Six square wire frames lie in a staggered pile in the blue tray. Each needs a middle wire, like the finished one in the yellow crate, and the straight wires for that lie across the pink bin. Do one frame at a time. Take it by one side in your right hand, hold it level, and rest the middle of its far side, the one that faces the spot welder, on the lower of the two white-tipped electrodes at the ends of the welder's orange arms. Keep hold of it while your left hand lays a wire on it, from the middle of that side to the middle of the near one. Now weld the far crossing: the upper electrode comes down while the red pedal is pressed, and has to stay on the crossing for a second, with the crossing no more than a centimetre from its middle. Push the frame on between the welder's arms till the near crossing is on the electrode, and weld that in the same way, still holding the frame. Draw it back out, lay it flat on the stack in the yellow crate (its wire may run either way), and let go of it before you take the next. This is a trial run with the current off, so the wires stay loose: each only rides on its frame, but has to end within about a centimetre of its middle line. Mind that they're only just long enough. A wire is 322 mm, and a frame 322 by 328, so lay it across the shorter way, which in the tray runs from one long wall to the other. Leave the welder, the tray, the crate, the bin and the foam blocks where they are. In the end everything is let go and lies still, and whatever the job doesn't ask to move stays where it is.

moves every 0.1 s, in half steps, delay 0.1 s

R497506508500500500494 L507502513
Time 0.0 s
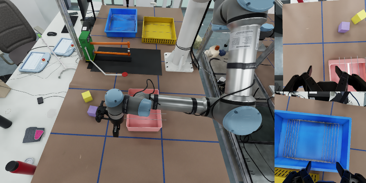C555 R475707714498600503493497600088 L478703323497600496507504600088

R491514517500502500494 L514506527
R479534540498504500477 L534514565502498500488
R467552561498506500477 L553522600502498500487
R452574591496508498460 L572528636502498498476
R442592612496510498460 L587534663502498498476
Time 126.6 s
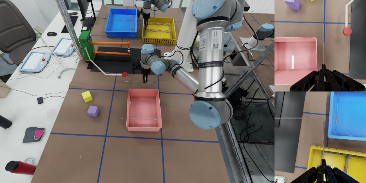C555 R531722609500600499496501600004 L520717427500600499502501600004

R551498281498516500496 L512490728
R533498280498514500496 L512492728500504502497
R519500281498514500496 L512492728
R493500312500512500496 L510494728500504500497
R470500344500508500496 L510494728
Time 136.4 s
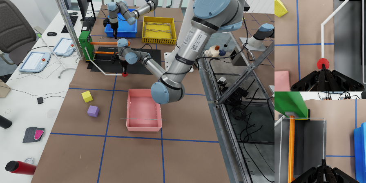C555 R451722568502600499506501600004 L479735460500600500506500600000

R492512499
R494516499
R496512498 L502514500
R498510496 L502526500
R500506496 L502538500
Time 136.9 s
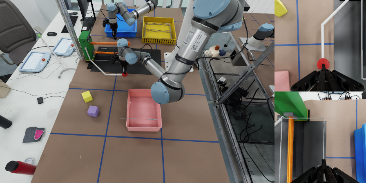C555 R450724569502600499506501600004 L479736460500600500506500600000

R500504496 L500544500
R500502496 L502536500
R500500496 L502526500
R500500496 L502516500
L502508500
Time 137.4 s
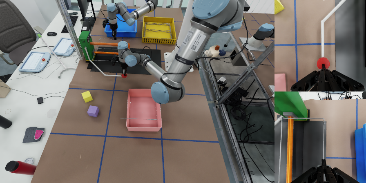C555 R450724568502600499506501600004 L479741460500600500506500600000

L500504500
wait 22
L502488498
L502474498
R508490499 L507442485
R514480501500502502496 L510410475
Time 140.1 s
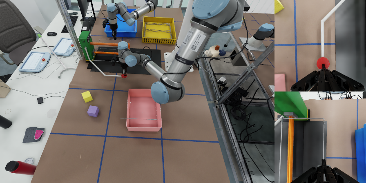C555 R450724568502600498506502600004 L479741460500600500506500600000

R554482499 L519382440
R592488500 L528362411
R639494500 L543378374
R676498496 L552398345
R700500496 L562430322500498500514
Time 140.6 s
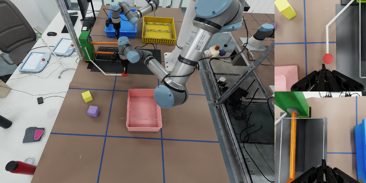C555 R462722566501600498506502600004 L483723448500600500506500600000

R716502495 L567456307
R723502496 L570474299500498500506
R727502496 L572484297500498500506
R727502496 L572490295
R727500496 L572492295500498500494
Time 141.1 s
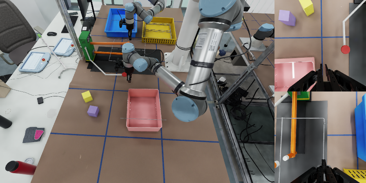C555 R495722564501600498506502600004 L493719419500600500505500600011

R726500494 L572492293
R724500494 L572494293500498502505
R698500518 L574494293502498502507
R672500543500500500496 L574494295502498502506
R627500597 L574494295502498500507
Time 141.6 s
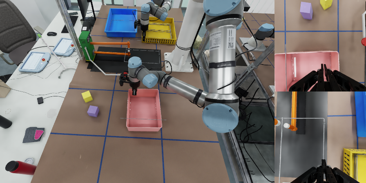C555 R528722564501600498506502600004 L504718387500600500504500600009

R593500642 L574494295500498500506
R564500681 L571496303500498500505
R549498706500502502496 L568496313
R542498719 L555498351
R538496725500504502496 L544498384
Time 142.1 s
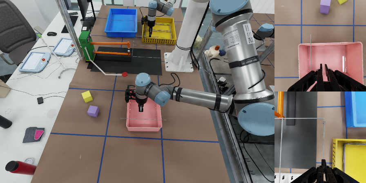C555 R541722587501600498506502600004 L514718358500600500503500600016

R542496727 L529498425
R546496727 L518498456
R554496726 L510498477
R562496723 L505498488
R568498723 L501498494
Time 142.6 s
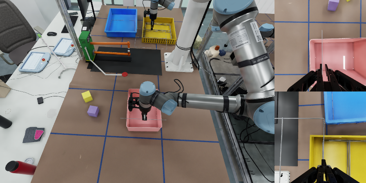C555 R548722621501600497508503600004 L517718348500600500503500600016

R574500720
R578508720
R580516720 L498500504
R582522720 L498500504
R584528719 L498500504
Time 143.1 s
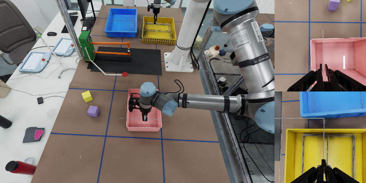C555 R559724653500600497508503600004 L517718348500600500503500600016

R586530719 L498500504
R586530719 L498500504
R576546694500498500496
R565562671
R545566622
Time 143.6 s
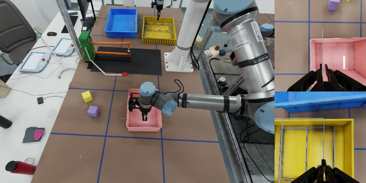C555 R571730683501600497507503600004 L517718348500600500503500600016

R529568582
R516550549
R506534526
R503520514
R501510508
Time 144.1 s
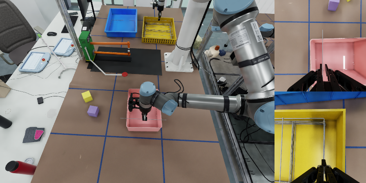C555 R575738692501600497507503600004 L517718348500600500503500600016

R499504506
R499502506
R498500504
hold
hold
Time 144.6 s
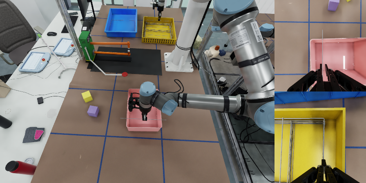C555 R575738693501600497507503600004 L517718348500600500503500600016

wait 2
R500514500
R500528500
R500542500
R502550498
R502540498
R502528498
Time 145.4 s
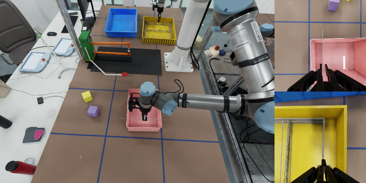C555 R575743694500600497507503600004 L517718348500600500503500600016

R502516498498500500514
R502508498498500500510
R502504498498500500510
R500502498500500500510
R500486498
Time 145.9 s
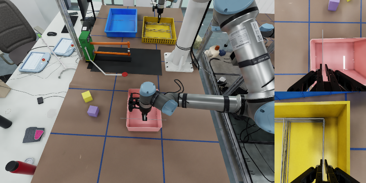C555 R575745693500600496507504600015 L517718348500600500503500600016

R500470498
R488434501
R477400508
R431402518
R388412526
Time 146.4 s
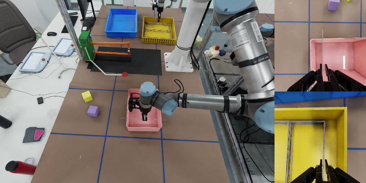C555 R573738693500600497507503600014 L517718348500600500503500600016

R347438536502498500500
R315458537
R295472540
R285480543498498500500
R281486546500498500500
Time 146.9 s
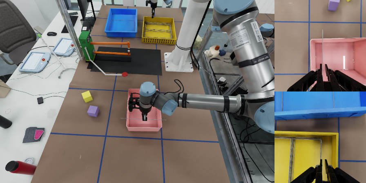C555 R551731698500600498506502600014 L517718348500600500503500600016

R279488546
R279488546500496500500
R279490548
R279490548
R279492548502496500500
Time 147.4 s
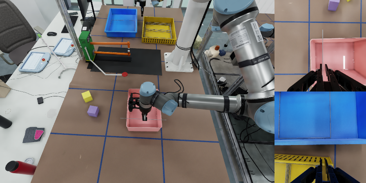C555 R518731705500600499504501600014 L517718348500600500503500600016

R281492548
R281492546
R283502545
R285512545502498500500
R311544541
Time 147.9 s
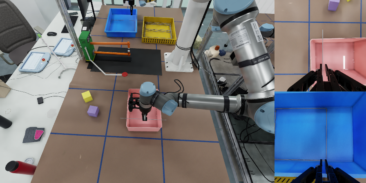C555 R481731712500600500502500600014 L517718348500600500503500600016

R338574535
R382580527
R419576519
R453556510
R474534506
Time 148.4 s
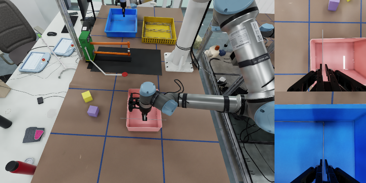C555 R461742716500600500502500600014 L517718348500600500503500600016

R488518503
R496508502
hold
hold
hold
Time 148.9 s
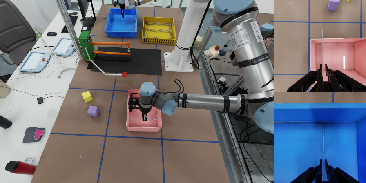C555 R459744717500600500502500600014 L517718348500600500503500600016

hold
R502508502 L500512500
R502516502 L500524500
R504536502 L500546498
R502550500 L500566498
R502552500 L500566498
R502548500 L500560498
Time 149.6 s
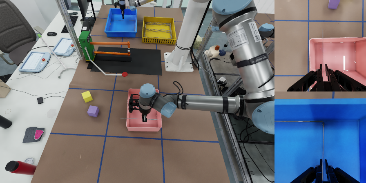C555 R460748717500600500502500600014 L517724348500600500503500600016

R500534500 L500542498
R500522500 L500526500
R500512498 L500514500
R500506498 L498508500
R500502498500498500486 L498502500500500500483
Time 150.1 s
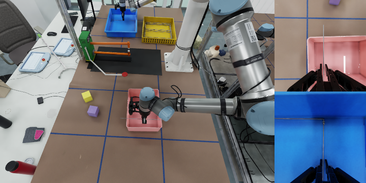C555 R460753717500600500502500600014 L517729348500600500503500600016

R500500500500498500486 L498500498500500500483
R500498500500498500486 L500500498500500500483
hold
R500486500 L500488498500500500490
R500474500 L500478500
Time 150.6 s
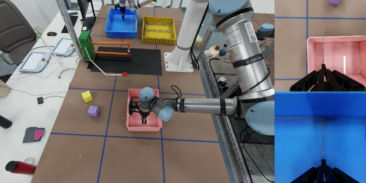C555 R460753717500600500501500600004 L517729348500600500503500600004

R500436500 L500456500
R500402504 L502434502
R502374504 L502432500
R502358504 L502436500
R502374504 L502454500
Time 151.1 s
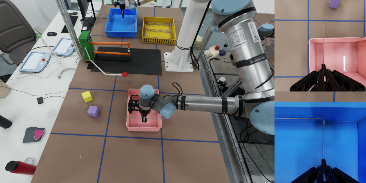C555 R459740717500600500500500600004 L517721348500600500503500600004

R502396504 L502470500
R502430504 L502484502
R502456504 L502492502
R502476504 L502496502
R502488504
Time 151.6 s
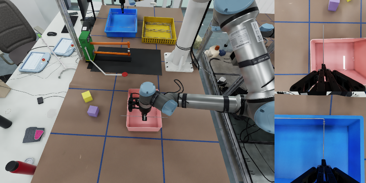C555 R459728717500600500500500600004 L517717348500600500503500600004

R502494504
R502496504
R502498502
hold
hold
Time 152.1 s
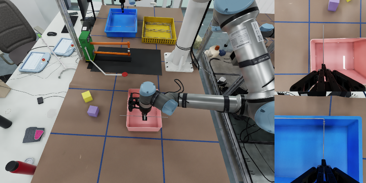C555 R460727717500600500501500600004 L517717348500600500503500600004

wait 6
R509496487
R518492476
R545478440500498500496
R570470407
R595464373500494500496
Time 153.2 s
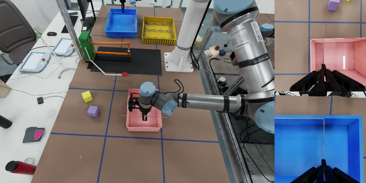C555 R463726713500600500501500600004 L517718348500600500503500600004

R615462347500494500496
R627472330500492500496 L501500514
R636480319500492500496 L501500530
R640488315500492500496 L502498572
R642492313500492500496 L504498610
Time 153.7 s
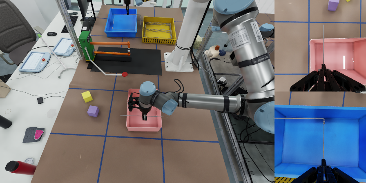C555 R480721688500600500497500600004 L517718350500600500503500600004

R642496311500492500496 L508496652
R640498311500494500496 L508496684
R640498311498494500496 L510496704
R638498309 L511496716500502500496
R635498307 L512496722
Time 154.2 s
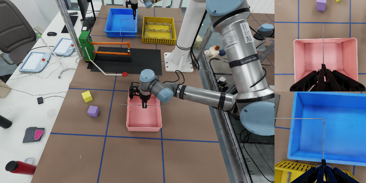C555 R501721660500600500494500600004 L518717375500600500503500600004

R633498305500496500496 L514496724
R629498304 L514496726
R627498302 L514494726
R621498298500502500496 L514494726
R614498295500506500496 L514494726
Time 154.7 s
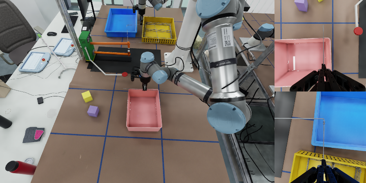C555 R520721630500600500492500600004 L519716409500600500504500600004

R602498288498510500496 L514494726500502502496
R591498283498514500496 L514494726
R575498278498516500496 L514494726
R560498274500516500496 L514494726
R540496272500516500496 L512494726
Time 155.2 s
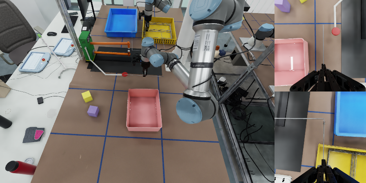C555 R534721598500600499499501600004 L521716443499600500505500600004

R524496271500514500496 L512496724
R496498302500512500496 L512498724
R473500332500510500496 L512498724500502500496
R458500385500506500496 L514508724
R448500430 L516516723
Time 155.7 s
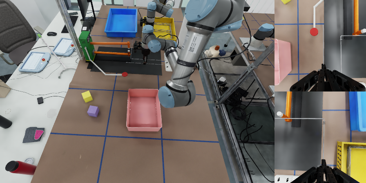C555 R534721568500600499505501600004 L522715477499600500506500600004

R458500462 L516530721
R468500483 L515540717
R481504492 L516538697
R490510497 L514530677
R494514499 L513524641
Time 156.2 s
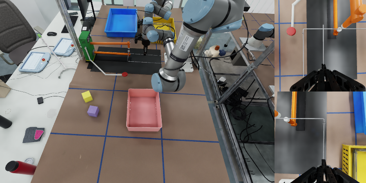C555 R530722563500600499506501600004 L524720509499600500506500600004

R496518498 L510520612
R498514500 L509522574
R500510500 L506524546
R500508500 L504520526
R502504500 L503516514
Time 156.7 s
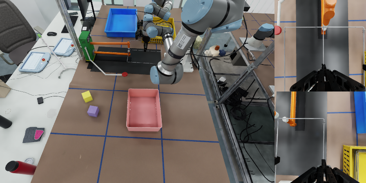C555 R529723563500600499506501600004 L525723521499600500506500600004

L503510508
L502506504
L502504502
L502502502
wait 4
L502500500
hold
hold
hold
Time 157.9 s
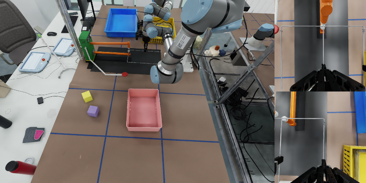C555 R529724563500600499506501600004 L525724523499600500506500600004

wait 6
L500502498500500500514
L500500500500500500511
L500500500500500500511
L500500500500500500511
L500486500500500500508
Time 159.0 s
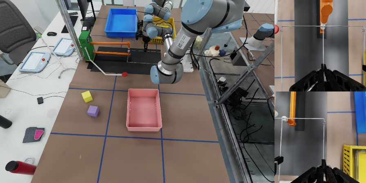C555 R529724563500600499506501600004 L525724523499600500506500600017

L500472500
L488454483
L475440468
L443450429
L420466395
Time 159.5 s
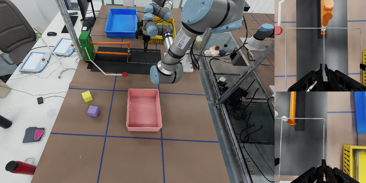C555 R529724563500600499506501600004 L523719520499600500506500600015

L397482361500500498494
L383492342500500498494
L374496331500500498491
L372498325
L370500323500500500490
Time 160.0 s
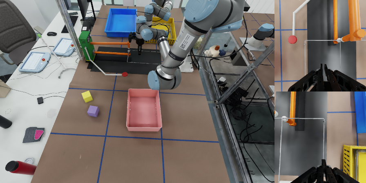C555 R529724563500600499506501600004 L507717498499600500506500600008

L370500321500500500494
L372516325500500500493
L374532327500500498494
L390574349
L404610370
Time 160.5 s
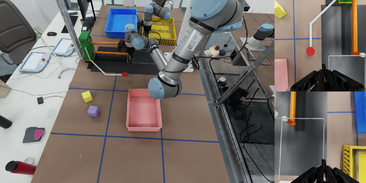C555 R529724563500600499506501600004 L490719475500600500506500600002

L431626406
L454630434
L472610460
L486590477
L495562488
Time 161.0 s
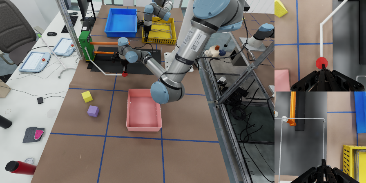C555 R529724563500600499506501600004 L479737461500600500506500600000

L497538494
L500522496
L500512498
L500508498
L500506498
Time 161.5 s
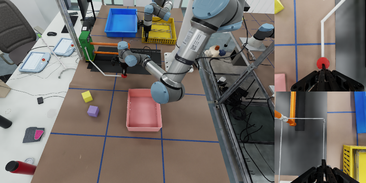C555 R529724563500600499506501600004 L479741460500600500506500600000

L500504498
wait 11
L502488500
L502476500
R494490501 L502464500
R490478501 L500452500
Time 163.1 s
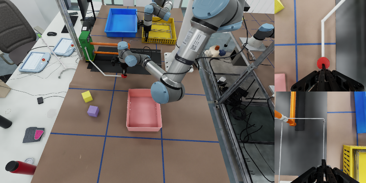C555 R529724563500600499506501600004 L479741460500600499506501600000

R454478504 L498460500
R420480503 L498470498
R370486506 L498482498
R332494509 L498488498
R304496511 L498492500
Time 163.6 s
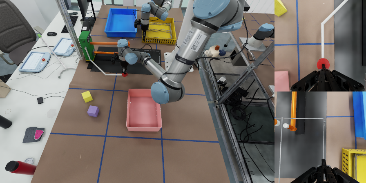C555 R518721564500600500506500600004 L479736460500600499506501600000

R288496511 L498494500
R280496512 L498494500
R276496512
R276496512
R274496512
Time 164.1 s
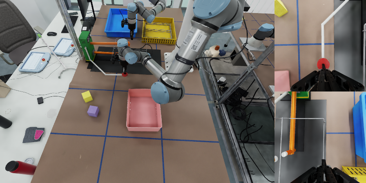C555 R486721566500600500506500600004 L479735460500600500506500600000

R284494513
R296494512
R334494509
R370494508
R416496503
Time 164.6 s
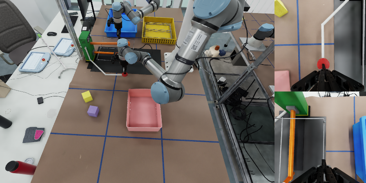C555 R456721568500600500506500600004 L479735460500600500506500600000

R450496500
R474502498
R486508497
R494514499
R498518498
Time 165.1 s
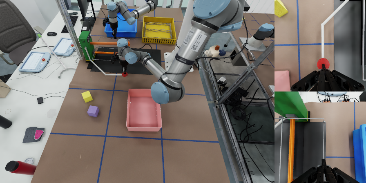C555 R450722568500600500506500600004 L479735460500600500506500600000

R502514498 L500516500
R504510498 L500528500
R506506495 L502538500
R506504495 L502544502
R508504495 L502536502
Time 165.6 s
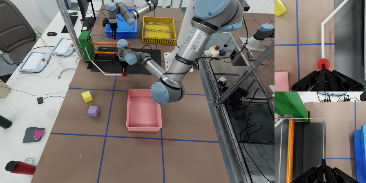C555 R449723569500600499506501600004 L479739460500600500506500600000

R508504495 L502526500
R506502497 L500516500
R504500500 L500508500
L500504500
hold
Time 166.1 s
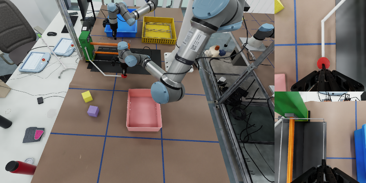C555 R450724568500600499506501600004 L479742460500600500506500600000

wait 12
L502492500
L502480500
R504488500 L502454496500500500514
R512480497 L501428492
R552480493 L497398466500500500522
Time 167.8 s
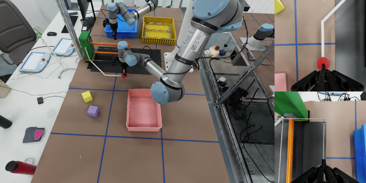C555 R450723568500600499506501600004 L479739460500600500506500600000

R590484494 L497376444500500500522
R640492492 L496372432500500500530
R681500486 L496372428500500500522
R706502486 L497396440500500500523
R721502484 L498418452500500500518
